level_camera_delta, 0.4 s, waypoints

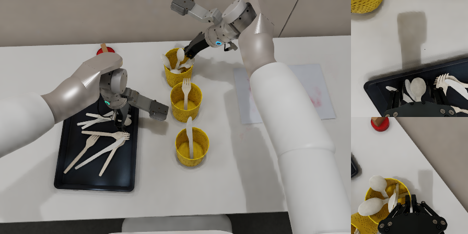R 31 747 522, -47 84 26, 50 2 86, 4. L -155 836 332, 1 100 0, -20 0 -98, 49. Camera 852, 0 93 38, 100 0 0

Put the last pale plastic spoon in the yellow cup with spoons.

R500500500500500500496 L498502500500500500484
